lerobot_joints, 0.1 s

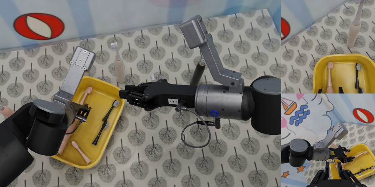R joints 43 53 -57 -132 112 20 -28, 351 66 294, 40 84 -37, 57 -54 -62, 18. L joints -53 61 75 -116 -90 51 38, 431 198 84, 46 -10 -88, -52 -84 -18, 39. Camera 126 87 837, 37 -8 -93, -20 -98 0
{"right_j1.pos": 43.3, "right_j2.pos": 52.9, "right_j3.pos": -57.2, "right_j4.pos": -132.4, "right_j5.pos": 112.0, "right_j6.pos": 20.2, "right_j7.pos": -27.5, "right_grip.pos": 25, "left_j1.pos": -52.5, "left_j2.pos": 60.8, "left_j3.pos": 75.3, "left_j4.pos": -116.1, "left_j5.pos": -90.3, "left_j6.pos": 50.8, "left_j7.pos": 38.2, "left_grip.pos": 55}

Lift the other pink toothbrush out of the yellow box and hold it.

{"right_j1.pos": 43.3, "right_j2.pos": 52.9, "right_j3.pos": -57.2, "right_j4.pos": -132.4, "right_j5.pos": 112.0, "right_j6.pos": 20.2, "right_j7.pos": -27.5, "right_grip.pos": 25, "left_j1.pos": -53.7, "left_j2.pos": 58.4, "left_j3.pos": 75.2, "left_j4.pos": -114.0, "left_j5.pos": -92.1, "left_j6.pos": 53.7, "left_j7.pos": 39.2, "left_grip.pos": 57}
